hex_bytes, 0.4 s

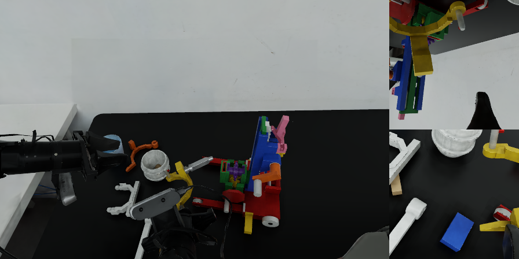R -53 497 221, -6 66 75, 92 -25 30, 8. L -191 418 328, 77 48 42, -52 9 85, 44. Camera 635, -3 73 68, 100 4 0

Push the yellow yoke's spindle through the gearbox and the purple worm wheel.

8088028008077F9801FFF8008008008008008008F4
